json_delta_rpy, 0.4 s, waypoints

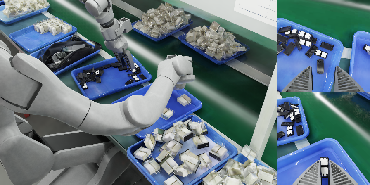R 668 -51 37, 34 56 -76, 85 -52 0, 16. L 584 119 106, 31 -8 -95, 13 -98 12, 49. Camera -121 -813 910, 49 59 -64, 77 -64 -1

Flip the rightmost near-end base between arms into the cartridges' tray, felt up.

{"right": {"position": {"x": -0.3, "y": 0.7, "z": -6.4}, "rotation": {"roll": -0.2, "pitch": -0.1, "yaw": 0.0}, "grip": 0.09}, "left": {"position": {"x": 6.2, "y": -0.7, "z": -24.8}, "rotation": {"roll": 6.0, "pitch": 0.0, "yaw": 0.8}}}
